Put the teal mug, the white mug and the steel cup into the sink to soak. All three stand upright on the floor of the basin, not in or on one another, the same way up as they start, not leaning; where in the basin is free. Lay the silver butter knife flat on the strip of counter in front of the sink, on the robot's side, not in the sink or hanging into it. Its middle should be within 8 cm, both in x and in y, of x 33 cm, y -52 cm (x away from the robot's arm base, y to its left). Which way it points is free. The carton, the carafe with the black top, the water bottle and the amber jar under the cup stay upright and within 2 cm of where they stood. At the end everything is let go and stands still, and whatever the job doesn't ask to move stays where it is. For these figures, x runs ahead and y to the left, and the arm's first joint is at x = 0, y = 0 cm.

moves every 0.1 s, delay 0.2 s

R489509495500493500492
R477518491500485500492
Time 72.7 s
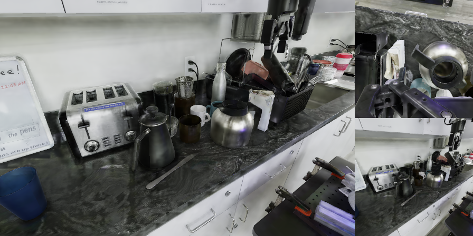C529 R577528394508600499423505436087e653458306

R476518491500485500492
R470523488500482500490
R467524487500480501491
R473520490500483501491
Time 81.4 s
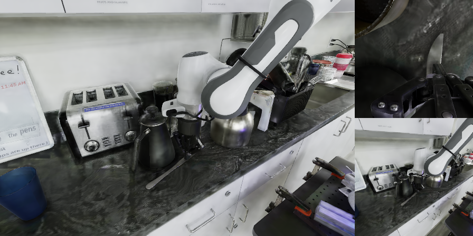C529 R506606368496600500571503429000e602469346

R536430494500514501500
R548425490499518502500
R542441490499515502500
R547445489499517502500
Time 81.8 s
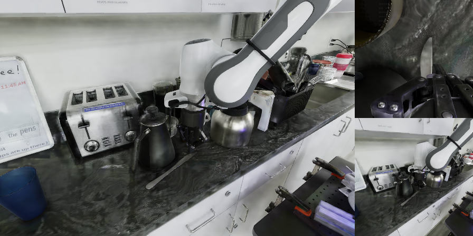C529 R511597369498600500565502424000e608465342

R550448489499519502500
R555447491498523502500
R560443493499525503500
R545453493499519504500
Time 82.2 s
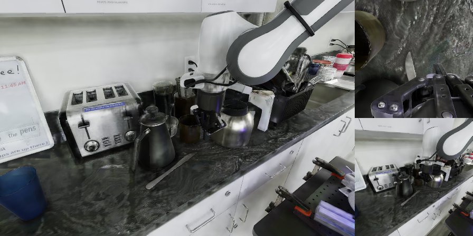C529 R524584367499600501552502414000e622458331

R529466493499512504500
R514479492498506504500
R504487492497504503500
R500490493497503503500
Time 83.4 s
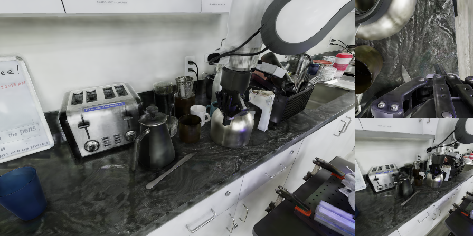C529 R537570366496600502533503406000e639455319

R500502500
hold
R498501500
R498501500
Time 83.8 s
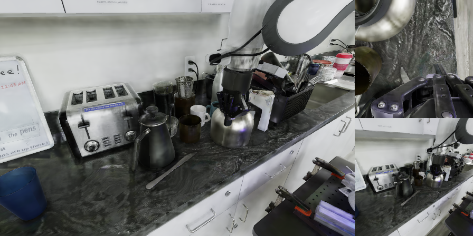C529 R537570366496600502534503406000e640455318

R498501500
R498501500
R498501500
R498501500
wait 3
R488510501499495499537
R476520503498490499537
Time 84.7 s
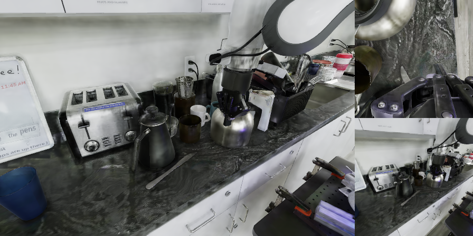C529 R537570366496600502534503406000e639455319

R467528504497487498537
R458534506497485498526
R453537508498484497513
R453537510499484497500
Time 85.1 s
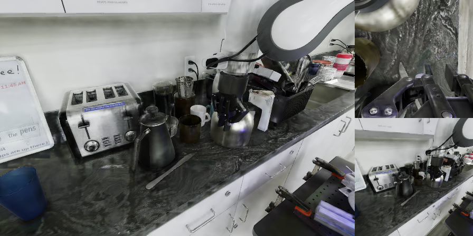C529 R533574365495600501542503409030e635456322

R454538511500484497500
R456537511501484497500
R459535511501485497500
R467527509502488497500
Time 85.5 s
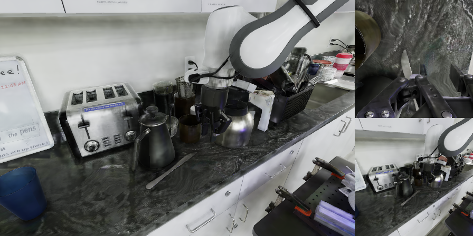C529 R522584366495600497555500416038e622458332

R473524508502491498500
R478522507502492498500
R482520507502493498500
R485519507502494498500
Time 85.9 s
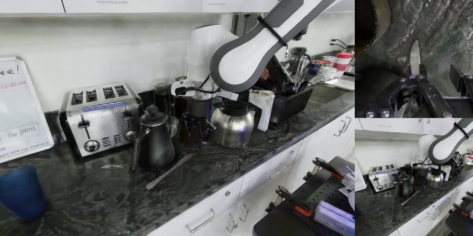C529 R514592367497600496563499422038e612462339

R486517507502494499500
R487515507502495499500
R488514506503495499500
R489513506503496499500
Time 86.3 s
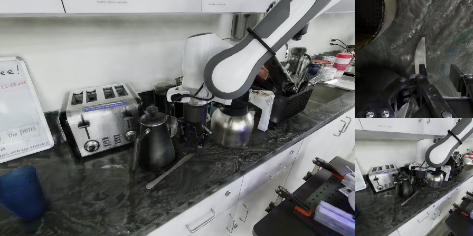C529 R511596368497600495566498425038e608465342

R489513506503496499500
R490512506502496498500
R491509506502497498500
R492507507502497498500
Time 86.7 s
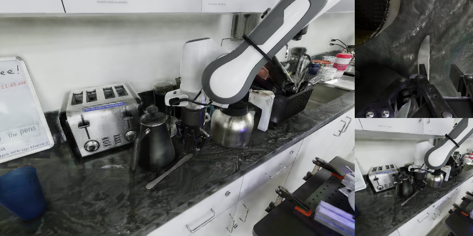C529 R510599368497600496568499426038e606466343

R494505507502497498500
R495505506502497498500
R496504506503498498500
R497504506503498498500
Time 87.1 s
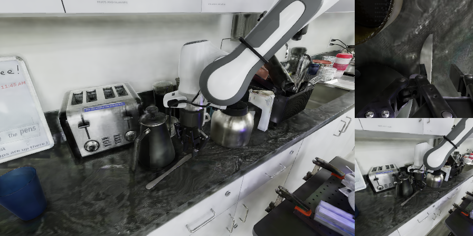C529 R509600368497600496568499427038e605467344

R497504505
R498503503
R499502501
hold
